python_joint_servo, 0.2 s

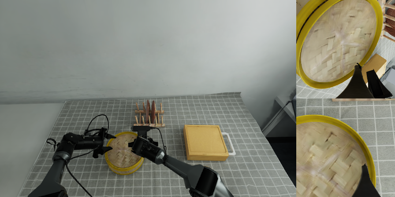R joints 54 127 -115 -29 67 64, 373 68 135, 52 -2 -86, 0 -100 3, 41. L joints 13 89 -62 -51 59 -19, 360 232 177, 39 -58 -71, 69 -33 65, 51. Camera -41 29 890, 70 1 -71, -1 -100 -3
right.servo_j([0.935, 2.225, -2.005, -0.501, 1.169, 1.110])
right.gripper.move(0.041)
left.servo_j([0.233, 1.557, -1.081, -0.885, 1.027, -0.340])
left.gripper.move(0.051)

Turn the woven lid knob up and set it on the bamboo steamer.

right.servo_j([0.945, 2.222, -2.010, -0.494, 1.176, 1.105])
right.gripper.move(0.042)
left.gripper.move(0.050)
